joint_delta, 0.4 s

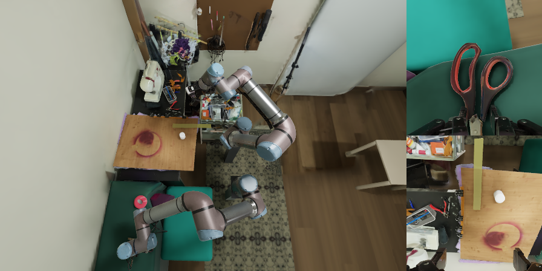R joints 44 -126 110 -95 -70 -42, 378 -276 425, 49 0 -87, -1 100 -1, 88. L joints 109 -40 67 -116 -90 29, 688 587 3, 0 0 -100, 17 99 0, 33. Camera 284 394 1450, 1 -38 -93, -100 -2 0

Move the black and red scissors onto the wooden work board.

L500500498501500500515
